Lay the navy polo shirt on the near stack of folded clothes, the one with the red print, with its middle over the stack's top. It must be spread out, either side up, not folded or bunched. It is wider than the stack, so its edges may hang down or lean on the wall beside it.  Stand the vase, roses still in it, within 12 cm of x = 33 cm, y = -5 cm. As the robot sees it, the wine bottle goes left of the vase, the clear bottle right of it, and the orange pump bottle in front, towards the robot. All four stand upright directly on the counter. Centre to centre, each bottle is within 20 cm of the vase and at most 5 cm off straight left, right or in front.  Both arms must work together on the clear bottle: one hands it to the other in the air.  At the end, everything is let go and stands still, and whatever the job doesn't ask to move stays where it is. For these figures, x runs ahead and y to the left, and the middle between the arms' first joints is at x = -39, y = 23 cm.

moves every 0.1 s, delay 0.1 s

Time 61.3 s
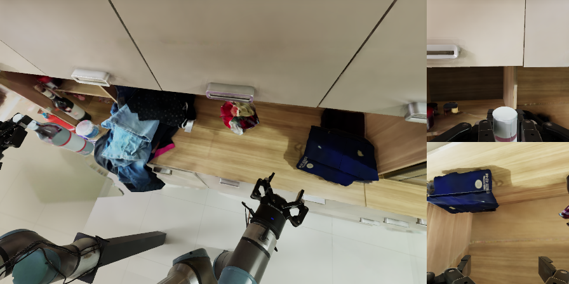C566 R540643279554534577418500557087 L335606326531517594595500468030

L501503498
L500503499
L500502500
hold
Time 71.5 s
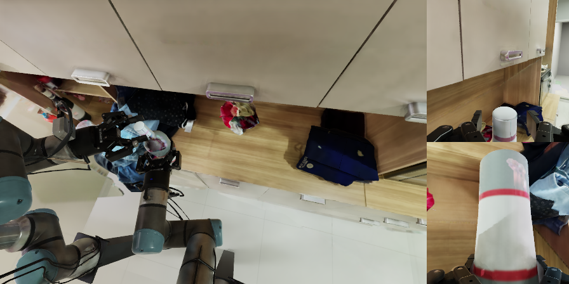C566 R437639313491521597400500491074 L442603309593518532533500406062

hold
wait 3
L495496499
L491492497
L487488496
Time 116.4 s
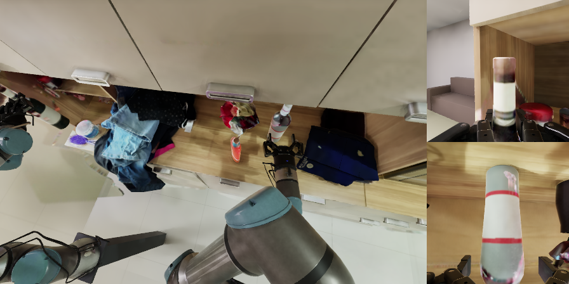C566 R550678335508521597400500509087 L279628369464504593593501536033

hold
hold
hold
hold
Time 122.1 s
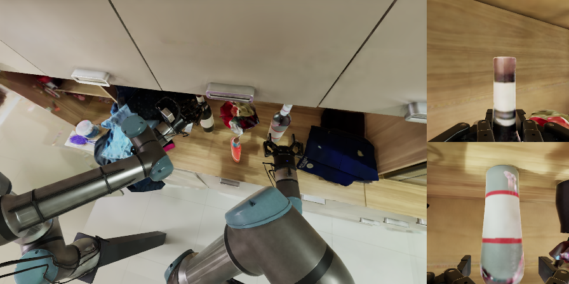C566 R550678335508521597400500509087 L473658368573505568568500427033

L506508508
L503502505
L502499503
L501498502
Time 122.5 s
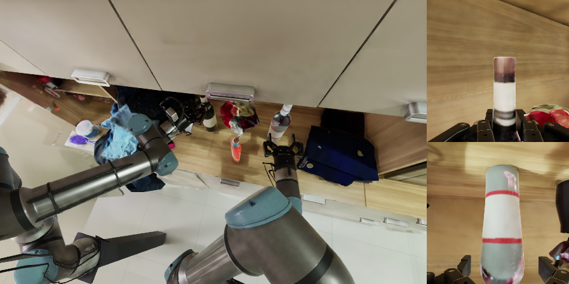C566 R550678335508521597400500509087 L474660369574505567567500426033

L501498502
L500498501
hold
hold
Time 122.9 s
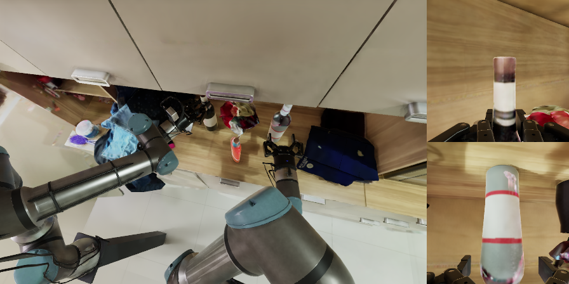C566 R550678335508521597400500509087 L475659369574504567567500426033

hold
L500504500
L500507500
L500508500
L500509500
L499508499500500501538
L499506499500500501538
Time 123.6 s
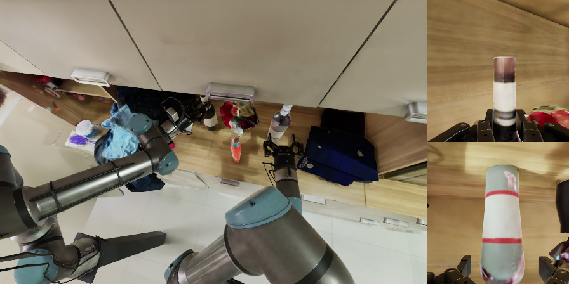C566 R550678335508521597400500509087 L475660369574503567567500426033

L499505499500500500538
L499504499500500500538
L499504499499500501533
L499505499499500501519
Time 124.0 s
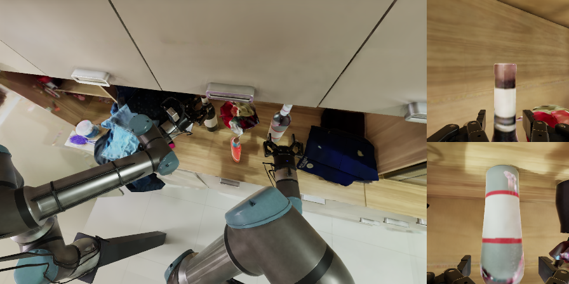C566 R550678335508521597400500509087 L475660369574503567567500426068

L499504499499500501505
L499504499
L500502500
L500501500
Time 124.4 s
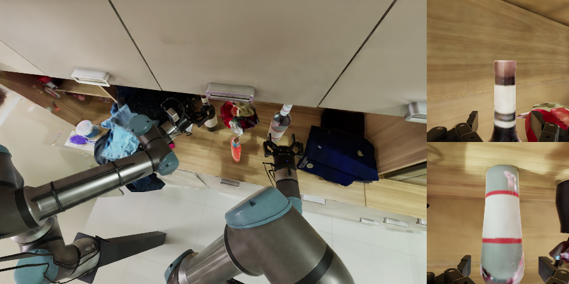C566 R550678335508521597400500509087 L474661369574504567567500426071

hold
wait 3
L496499496
L491499492
L487499488
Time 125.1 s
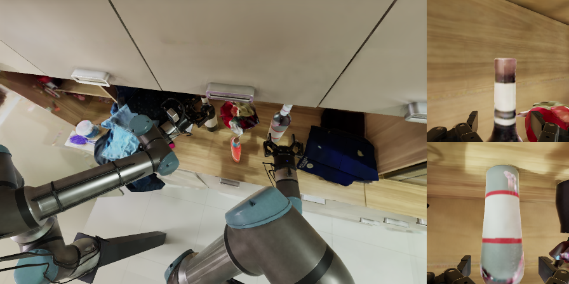C566 R550678335508521597400500509087 L474662369574504567567500426071

L485498486
L484495485
L483494485
L484492485
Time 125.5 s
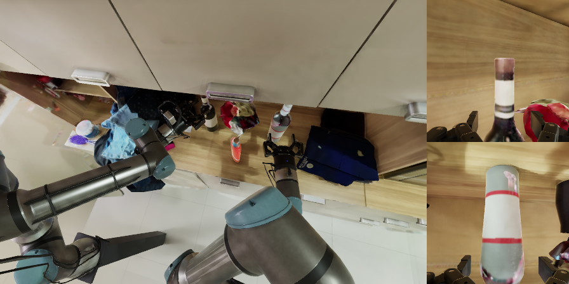C566 R550678335508521597400500509087 L470662366574504567567500426071

L484492486
L485492487
L487492488
L488492489
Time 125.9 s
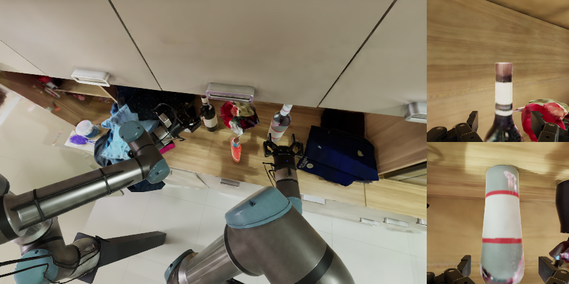C566 R550678335508521597400500509087 L466660362574504567567500426071

L489493489
L490493490
L492495492
L493490493
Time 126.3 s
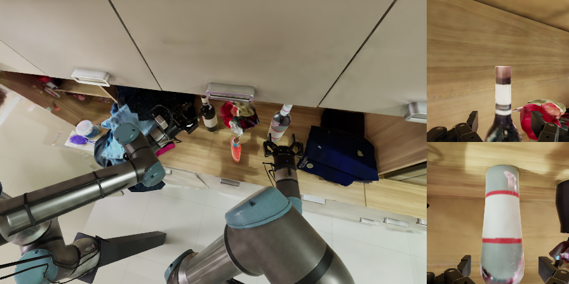C566 R550678335508521597400500509087 L464659360574504567567500426071

L493485494
L493481494
L493479494
L495483495
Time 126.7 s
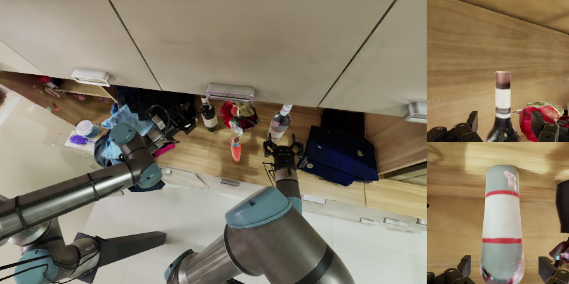C566 R550678335508521597400500509087 L463655359574504567567500426071

L497488496
L498493497
L499496498
L499498499
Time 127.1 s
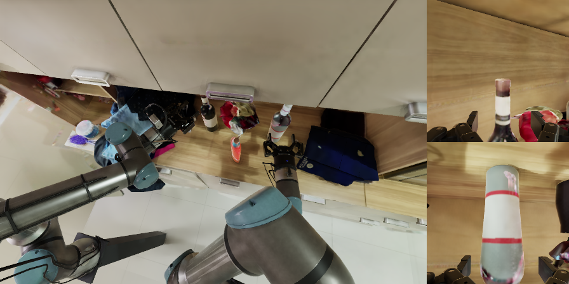C566 R550678335508521597400500509087 L462652358574504567567500426071

hold
hold
hold
hold
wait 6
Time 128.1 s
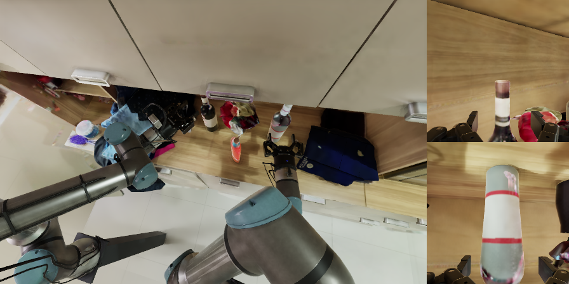C566 R550678335508521597400500509087 L462652358574504567567500426071

hold
hold
hold
hold
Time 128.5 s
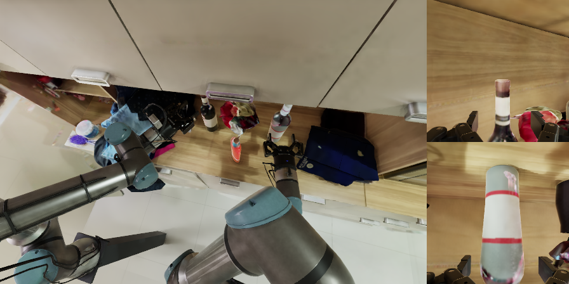C566 R550678335508521597400500509087 L462653358574504567567500426071

done
